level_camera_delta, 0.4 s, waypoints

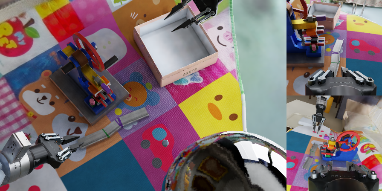R 73 871 569, -80 50 -33, -52 -29 81, 35. L -172 1014 295, 58 68 45, 63 -2 -77, 19. Camera 1113, 0 92 39, 100 0 0

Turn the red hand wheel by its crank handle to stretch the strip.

R500500500500501501501 L472486490500499501501
